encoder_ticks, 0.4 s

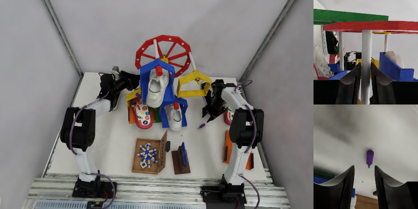R joints 1 121 98 -66 1 55, 393 -265 59, 2 -1 -100, -80 -60 -1, 34. L joints -7 112 70 41 39 -92, 510 117 250, 71 -71 1, 3 4 100, 14. Camera -127 33 931, 57 0 -82, 3 -100 3
2064,3428,3165,1301,2056,2679,34,1967,3323,2846,2519,2487,1001,14

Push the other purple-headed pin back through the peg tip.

2062,3435,3167,1264,2053,2696,35,1965,3325,2847,2522,2486,1002,0
